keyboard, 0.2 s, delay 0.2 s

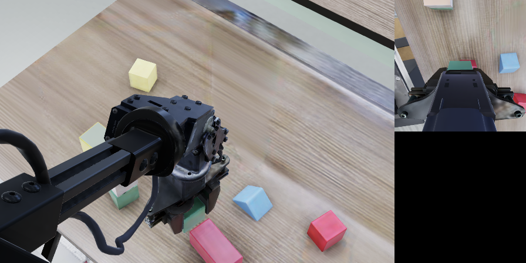R -10 525 267, -1 100 0, 78 1 62, 29. Camera 603, 0 82 57, 100 0 0

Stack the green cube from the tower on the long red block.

> d7 f2 s4 x10
